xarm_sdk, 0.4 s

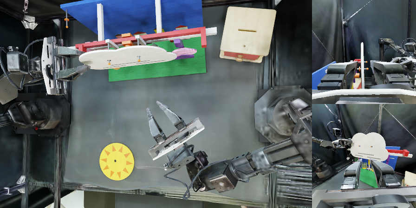R 17 -77 326, 82 54 17, 55 -83 0, 24. L 135 91 376, 6 -98 21, -100 -7 -3, 24. Camera 1 -209 875, 5 23 -97, 1 -97 -23
right.set_servo_cartesian([16.6, -76.7, 326.4, -0.8, -80.1, -145.6])
right.set_gripper_position(331)
left.set_servo_cartesian([134.6, 90.7, 376.3, -7.1, -77.9, 100.9])
left.set_gripper_position(326)

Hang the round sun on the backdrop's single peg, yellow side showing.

right.set_servo_cartesian([16.6, -76.8, 326.7, -1.1, -80.0, -145.4])
right.set_gripper_position(332)
left.set_servo_cartesian([125.6, 142.5, 358.9, -26.1, -79.8, 117.5])
left.set_gripper_position(337)
